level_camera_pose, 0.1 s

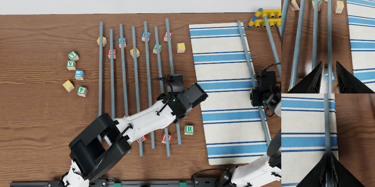R 454 889 346, 2 82 58, 100 -7 7, 12. L 124 842 307, 9 82 56, 99 -14 4, 31. Camera 925, 0 94 35, 100 0 0
R614722336502582558600493507012 L531711327509582556599486504031

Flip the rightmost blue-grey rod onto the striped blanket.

R615725335504583556600492505000 L532711328507581558599488505031
